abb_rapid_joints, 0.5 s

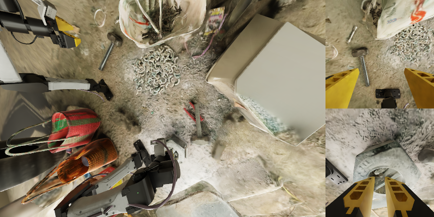R joints -16 82 60 -69 1 -82, 222 -376 95, -1 0 -100, 91 -41 -1, 20. L joints 13 77 100 -84 6 12, 274 356 304, 49 1 -87, -1 -100 -1, 94. Camera 502 -281 573, -30 22 -93, 73 -58 -37
T_ROB_R: MoveAbsJ [-16.3,82.0,60.4,-69.3,0.6,-82.2], vmax, fine, tool0;
T_ROB_R: g_MoveTo 19.9;
T_ROB_L: MoveAbsJ [13.4,76.8,99.5,-84.3,6.3,12.4], vmax, fine, tool0;
T_ROB_L: g_MoveTo 93.9;

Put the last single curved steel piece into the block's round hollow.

T_ROB_R: MoveAbsJ [-3.0,83.5,72.5,-79.2,0.3,-59.1], vmax, fine, tool0;
T_ROB_R: g_MoveTo 46.2;
T_ROB_L: g_MoveTo 94.0;
